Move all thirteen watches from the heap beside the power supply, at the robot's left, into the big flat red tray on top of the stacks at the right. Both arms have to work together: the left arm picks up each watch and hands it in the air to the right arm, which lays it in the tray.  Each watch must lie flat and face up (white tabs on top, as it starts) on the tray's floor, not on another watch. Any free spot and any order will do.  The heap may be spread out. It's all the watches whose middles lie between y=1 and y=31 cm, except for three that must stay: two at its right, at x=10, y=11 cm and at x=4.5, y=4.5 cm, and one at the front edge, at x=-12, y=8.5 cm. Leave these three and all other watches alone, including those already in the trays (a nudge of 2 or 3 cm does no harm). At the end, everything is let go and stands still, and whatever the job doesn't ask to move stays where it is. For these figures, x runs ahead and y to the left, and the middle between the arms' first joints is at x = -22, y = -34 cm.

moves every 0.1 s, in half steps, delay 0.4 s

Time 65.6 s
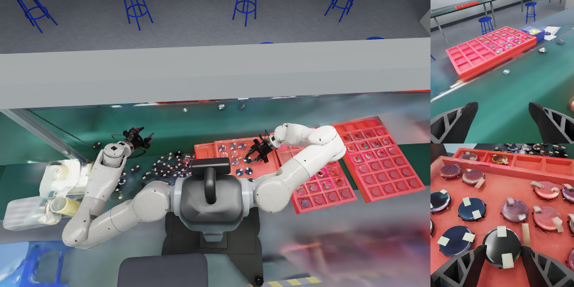C563 R547790373434571475465500594038e604682342 L408755397533551580588513455057e385714267

L397648351477442494500e546520453
L429638354473454493500e541516460
L478544448490484498500e514506486
L495506491
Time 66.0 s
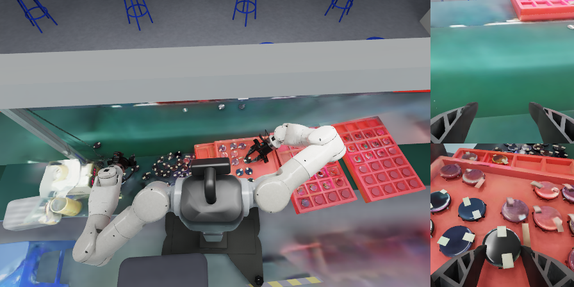C563 R547790373434571475465500594038e604682342 L372790376495562578600501506057e394721254

hold
hold
hold
R500504500 L500504502502500500494
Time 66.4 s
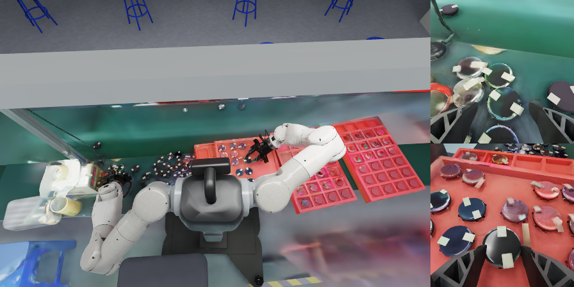C563 R547790373434571475465500594038e604682342 L363807358482571568597500526057e399723249

R500508500 L499508504502500500494
R500510500 L501512504
R498508502 L501508506
R498508502 L501506506
R500508500 L501506506
R500508500 L499508506
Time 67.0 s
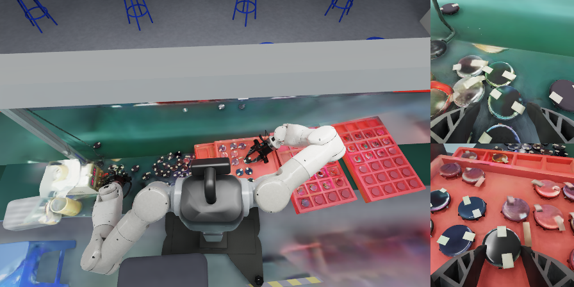C563 R548791373434571475465500594038e603682343 L362808358481571568596500526052e399724250

R500508502 L499508506
R498508502 L499508506
R498508502 L501508506
R500508502 L501506506
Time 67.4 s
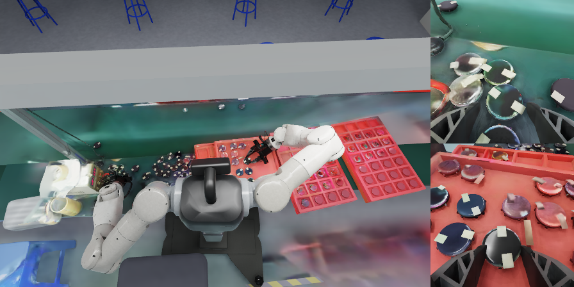C563 R548793373434571475465500594038e603683344 L363810358482571568596500526052e399724250

R500508502 L499506506
R500506502 L499506506
L499502506
L501500504
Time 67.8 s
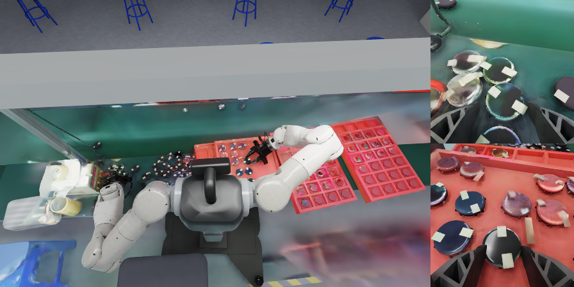C563 R548794373434571475465500594038e603684344 L362812358482571568596500526052e399725251

L501498504
L501498504
hold
hold
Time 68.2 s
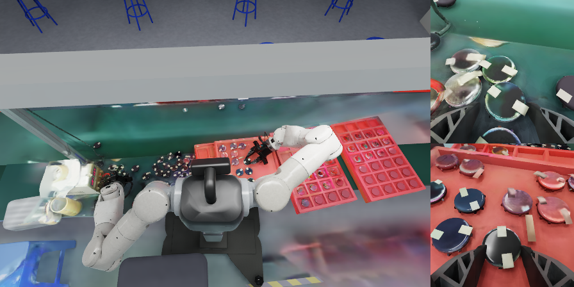C563 R548795373434571475465500594038e602685345 L362813359481571568596500526052e399726252

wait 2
R498500500500500500515 L500500502500500500460
R498500500500500500515 L500500502500500500460
R500500498500500500513 L500500500500500500461
R500500498 L500500500500500500462
R500492498 L500488498500500500462
R500484500 L500478498
R502470500 L501454494
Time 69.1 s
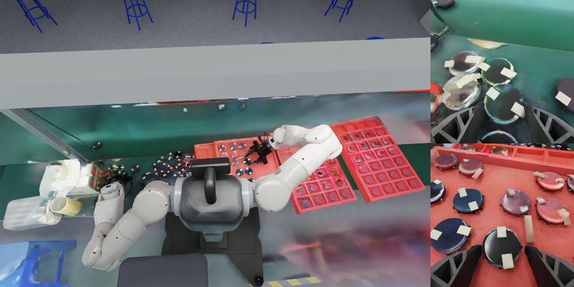C563 R547795373434571475465500594050e602684345 L362813360482570569597500526038e398726252

R506460501 L502436488
R485454506502500500500 L520422499502508502490
R462452508504500501500 L539420510504518503490
R436448510508500501500 L562426520507530505490
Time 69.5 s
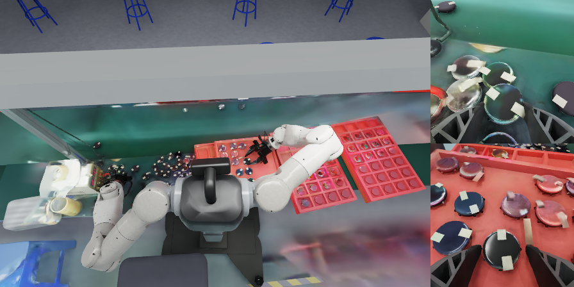C563 R547793373434571475465500594051e603683344 L362809359482571568597500526038e399724251

R420444515510500502500 L573434522507534507490
R410440518510498502500 L581438524507536505490
R412442518510498500500 L581436526509538506490e512496488
R412442518510498500500 L579436525509538508490e514506490
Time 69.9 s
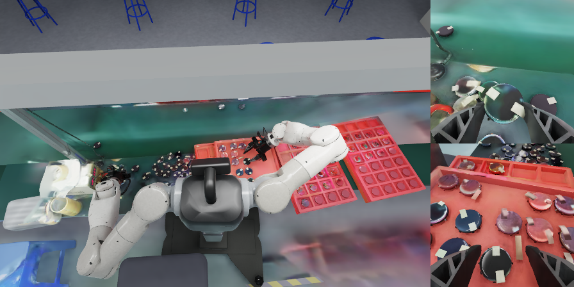C563 R541783375434572478466498594051e603677341 L369792361488568572599502514038e400717246

R414442518512498502500 L577434527509534506490
R414444520512498502500 L579434525509536506490
R414444518510498500500 L581436524507538507490
R414444518510498500500 L579436525507538507490e494516509
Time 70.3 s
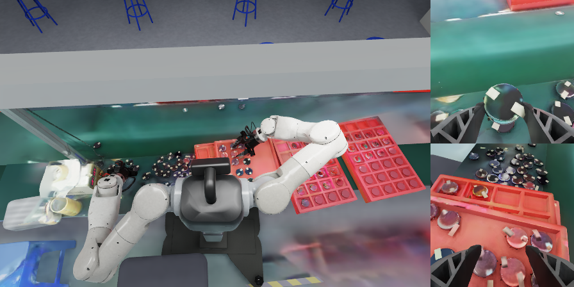C563 R525774378434573482466492594051e600672342 L384781365503565576599506490038e400713244

R414444518510498502500 L581436526509538508490e493524515
R414444516510498500500 L577432527511534506490
R414444516510498500500 L579434525509536508490
R412442516512498500500 L579434525509538508490
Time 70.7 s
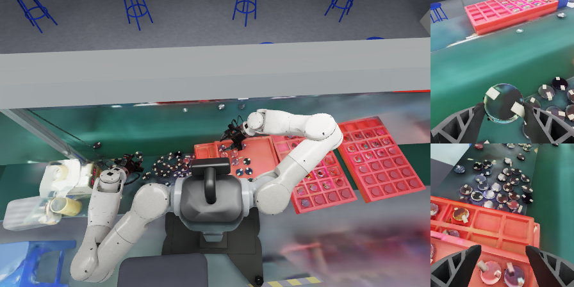C563 R508762382434574487466486593051e593665346 L400768370521561576593512465038e399712245

R414444518512500500500 L579434525509538508490e464504547
R413442514510500502500 L579436525509536508490e463502555
R413444512510500502500 L577434525509536508490
R414444508512498500500 L577436523507538505490
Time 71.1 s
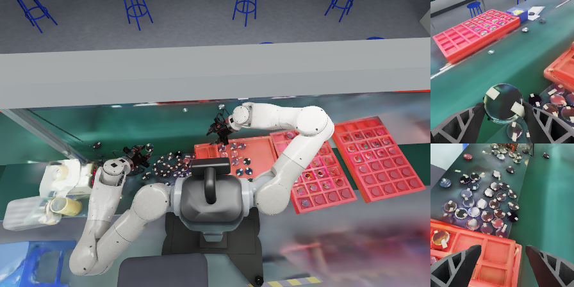C563 R490752386434575492466480592051e584660350 L416755375538558572580519443038e395714250

R412442504512498500500 L575436525509536506490
R423448501512500500500 L563444523509536508490
R432454497510500500500 L558450520509536508490
R448464493508500501500 L540464517505524505490
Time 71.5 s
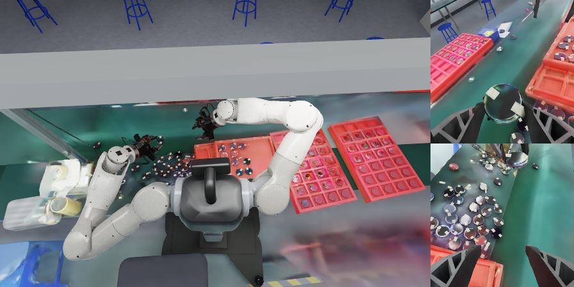C563 R471740388434575498466473590051e572654353 L436741380556557561557527423038e386711264

R460472495506500501500 L528474513504514503490
R478484496 L517484509502506500490
R484488497 L509488506
R494492501 L503494505
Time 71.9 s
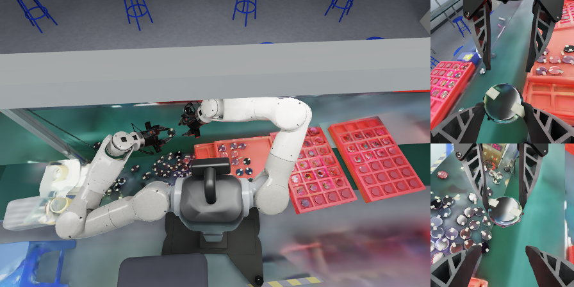C563 R458732387434575502466467588051e564650353 L447732384565557550538533414038e379706276

R498496502 L502496502
hold
hold
R500498502500500500460
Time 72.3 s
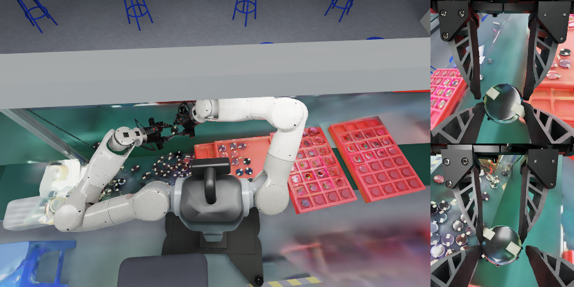C563 R453729387434575504466466588051e561649353 L451729385567556548534534412038e378704281

R502498502500500500460
R502498500500500500462
R500498500500500500463
R500500500500500500463
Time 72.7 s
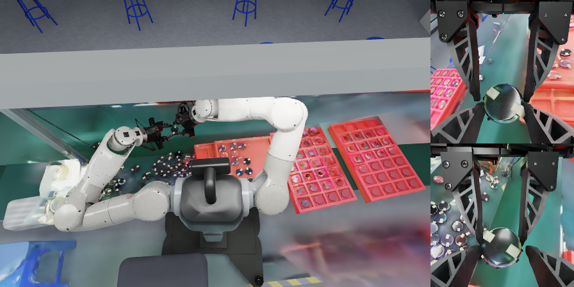C563 R453728387434575504466466588038e560649353 L451729385567556548534534412038e378704282

hold
L498500500500500500520
L498500500500500500520
L498500500500500500517
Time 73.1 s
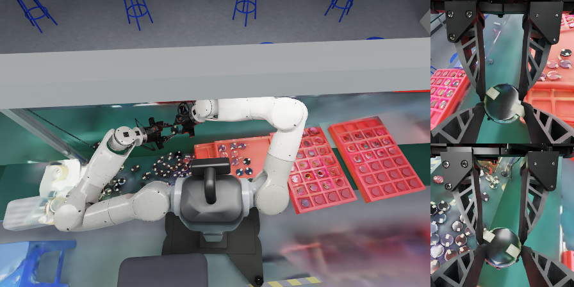C563 R453728387434575504466466588038e560648353 L451728386567556548534534412038e378704282

hold
hold
hold
R507502507e504500501
R526508525502502500490e514502498
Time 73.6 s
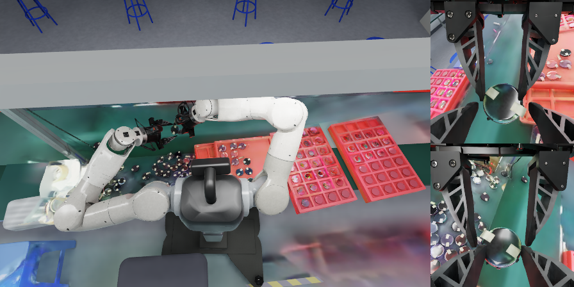C563 R453728387434575504466466588038e561649353 L451728385567556548534534412057e378704281

R557518548506506499490e527504494
R587528565507508497490e540504490
R614538572507508495490e549506488
R640550572505510493490e559510485
R664562564501510492490e566514481
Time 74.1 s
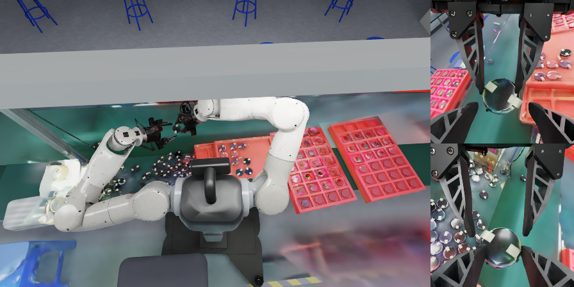C563 R457729390434575505467465587038e563649352 L450728385567556548534534412057e378704281

R681574544499508492490e571518475
R695586520495508491490e576524470
R697596488489508492490e577528466
R692602455485506495490e575532462
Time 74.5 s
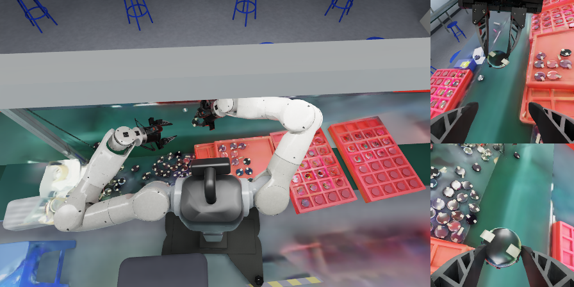C563 R485739405437577512470462587038e575651349 L450728385567556548534534412057e378704281

R679606420480502497490e572536457
R662606391476500498490e568540457
R637600369473498502490e560542455
R609592354473498506490e554542456
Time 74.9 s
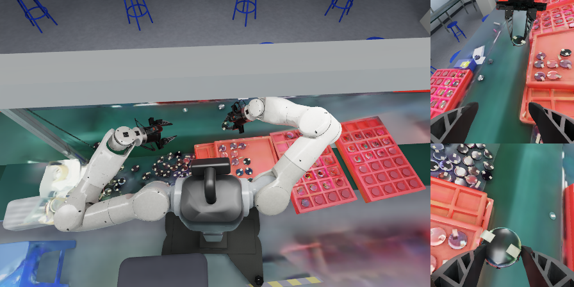C563 R520755406441580511471466590038e588656343 L450728385567556548534534412057e378704281

R582578347472496510490e547542459
R559564350472494512490e539540462
R541550363476496512490e532536467
R525536385480496511490e525528472
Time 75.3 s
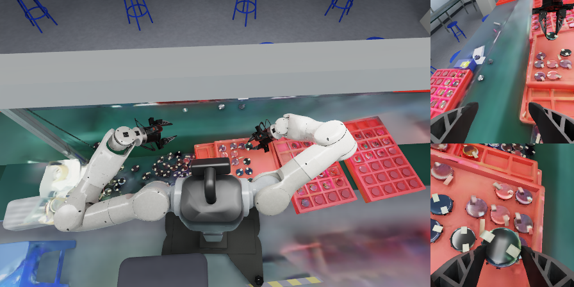C563 R551776383441581497469481593038e602664335 L450728385567556548534534412057e378704281

R512522415485496508490e516520478
R506510450491498505490e510512487
R501504480e503504494
R499500496
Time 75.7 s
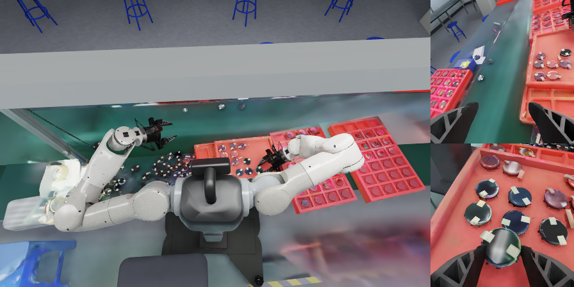C563 R563788354436574480466496594038e609671328 L450728385567556548534534412057e378704281

hold
hold
hold
L491502505500494498500e501504494
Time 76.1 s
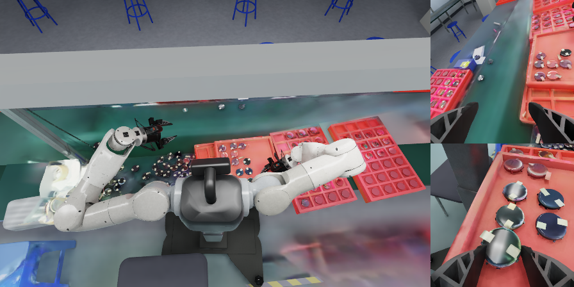C563 R564790345434571475465500594038e611674325 L450728385567556548534534412057e378704281

L462510520499480492500e506514479
L423526534499462484500e513526460
L382546541498446477500e522536439
L343570533494430475500e535544425
L312598511492418472500e547548414
L293630476488412474500e560548409
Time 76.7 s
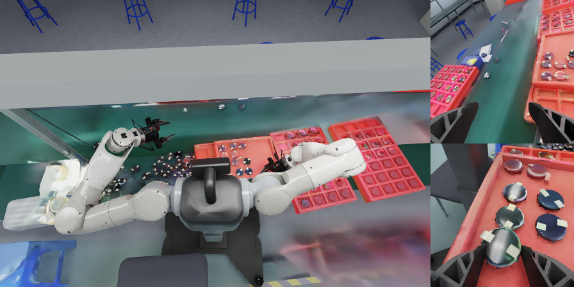C563 R564790345434571475465500594038e611674325 L445729388564553555544533417057e379706277

L290658433484408475500e572546411
L305674391480408476500e581540414
L336684351475412480500e588534423
L373680327472418483500e588526434
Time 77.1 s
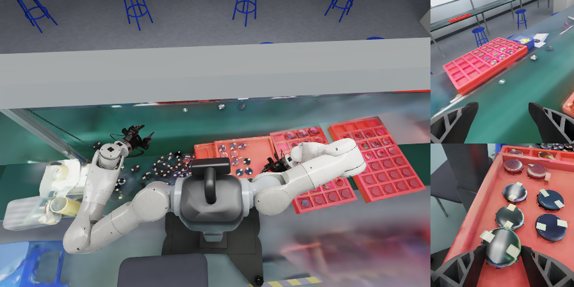C563 R564790345434571475465500594038e611674325 L410745393536546581586519452057e388715262

L414666320472428483500e584520445
L451638334476442486500e572514459
L477602368479458490500e556508471
L493560420487476494500e533504485
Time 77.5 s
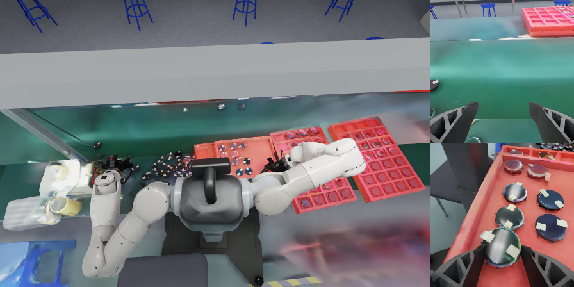C563 R564790345434571475465500594038e611674325 L371780369487556582599502514057e404723245

L501524470494492497500e511500494
L501506492
hold
hold
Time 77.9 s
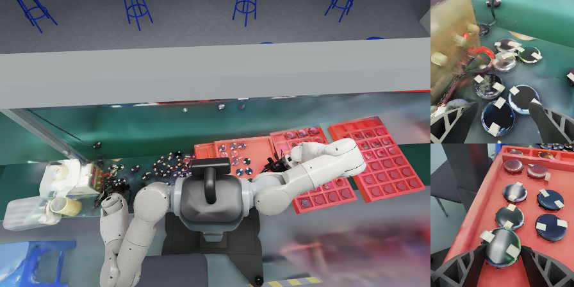C563 R564790345434571475465500594038e611674325 L361805339464570562587500550057e418726237

hold
R500504500 L500506500500500500494
R500508500 L500510502500500500494
R500510500 L499510504
R502510500 L499508506
R502510502e511518486 L497508504
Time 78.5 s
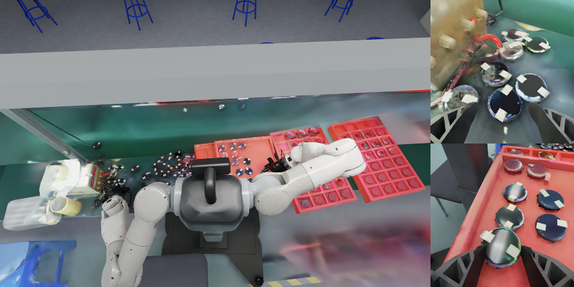C563 R564790345434571475465500594038e611674325 L361807336463571561585500552056e419726236

R502510502e511518484 L497508504
R501506504 L499508504
R501506504 L499508506
R502510502 L499508506
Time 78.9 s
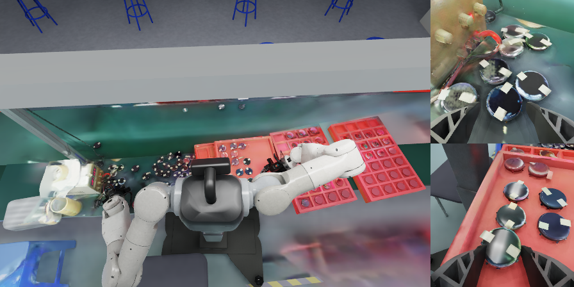C563 R564792344434571475465501594038e612676325 L361809337463571560585500552051e418727237

R502510500 L497508506
R502508500 L497508504
R502508500 L499508504
R502508500e508516487 L499506504
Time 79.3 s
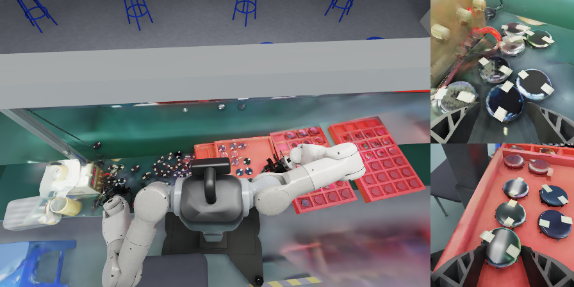C563 R563794345434571475465500594038e613678323 L360811337463571560585500552051e418728238

R502506500e506512487 L499502504
R501500504
R503500505
hold
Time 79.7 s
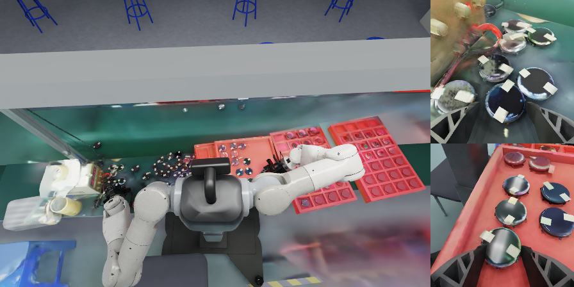C563 R563795344434571475465500594038e614680323 L360812337463571560585500552051e418729239

hold
hold
hold
hold
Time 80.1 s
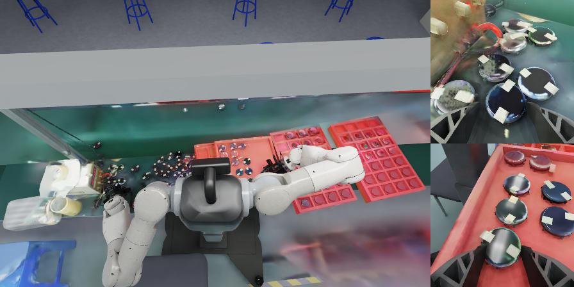C563 R564795344434571475465500594038e614681321 L360813338463571560585500552051e417729239

R500500502500500500515 L500500500500500500460
R500500502500500500515 L500500500500500500460
R500500500500500500513 L500500500500500500462
L500500500500500500462
R500492498 L500488500500500500462
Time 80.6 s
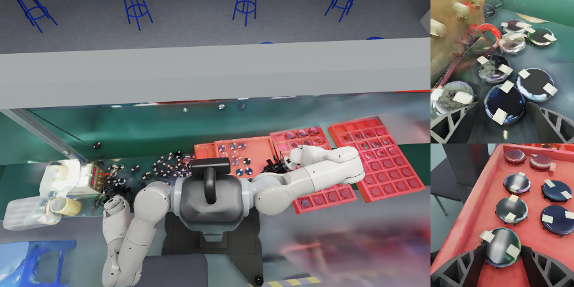C563 R564795345434571475465500594038e614681321 L360813338463571560585500552045e417729239

R500484500 L500478500
R500470502 L503452496
R502460502 L506434489
R484456510 L517424507502510502490
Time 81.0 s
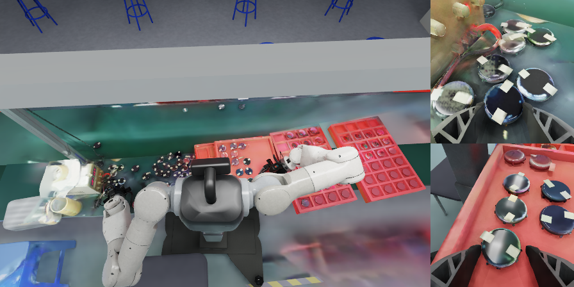C563 R564795345434571475465500594052e614680321 L360812338463571560585500552038e417729238

R465456516504500501500e491466494 L528426525503518505490
R439450526508500501500e489466494 L546430542505528505490
R423446534508500499500 L557434550505536507490
R416442541510498500500 L563434551507538509490e497484495
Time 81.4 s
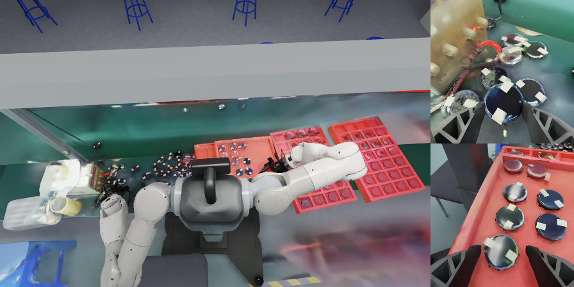C563 R563789345434571475465500594052e612674322 L361802337464571561586500551038e418724236

R416442541510496502500 L565434549507536507490e503496496
R418442541510498502500 L565434547507536505490
R420442541508498499500 L565434549507538507490
R420442541510498500500 L568436544505536509490e491500505
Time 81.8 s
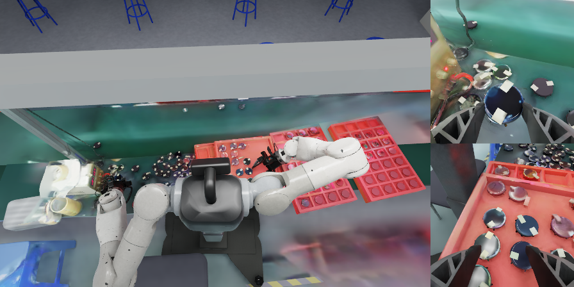C563 R551779351434572479466496594052e609667323 L370789346475567570595502531038e416717234

R418444539510496500500 L570436542505536507490e495512507
R418446539508498501500 L570432544509536506490
R420446541508498501500 L568434542507536507490
R420446540508498499500 L573436538507538509490
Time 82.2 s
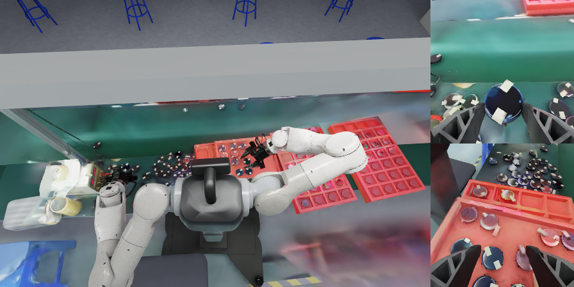C563 R535768360434573484466491594052e606662325 L384776356492563577600506505038e414715234

R420446541510498500500 L573436536507538507490e474516524
R420446541510498500500 L573436534505536507490e471522530
R418446539508498499500 L571432536507536507490
R417446539510498500500 L576434533509538508490
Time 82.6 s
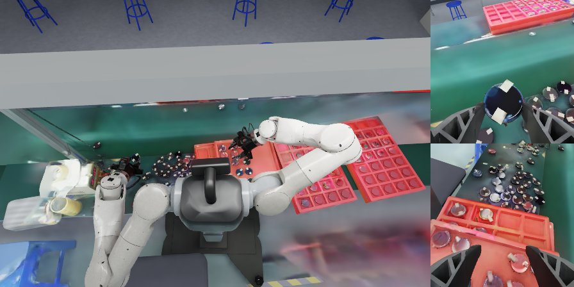C563 R519757369434574488466485593052e600657331 L398763364510560580597511479038e410715237

R417446539510498500500 L574436532507536507490
R417446535508498499500 L576436531507536507490
R417446533508498499500 L574436529507538507490
R414446528510498500500 L575436527507538507490
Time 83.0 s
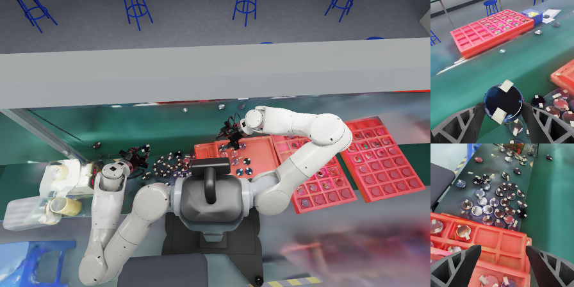C563 R503745377434575492466480592052e590651337 L414750371529558577587517454038e402717244

R413446526510498500500 L570436528507536507490e448492583
R412444520510500502500 L572436528507536507490e451486589
R410444516508500501500 L572436528507536507490
R418450507508498499500 L563446523507536507490
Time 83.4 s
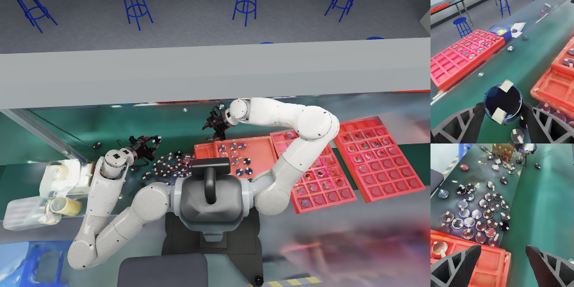C563 R486734384434575496466475591052e579646341 L430737377546556569570524433038e391714256

R427456498510498500500 L554452519507536507490
R446468493506498499500 L538464514503524505490
R459474493504498501500 L528474513504512503490
R474484496 L519484507
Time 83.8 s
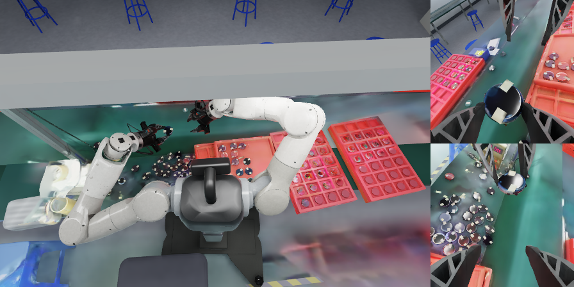C563 R468724388434575501467469589052e568642343 L445724383561556557548530418038e381709274

R485488495 L511490506
R492494499 L504494503
R496498499 L502496500
R498500498
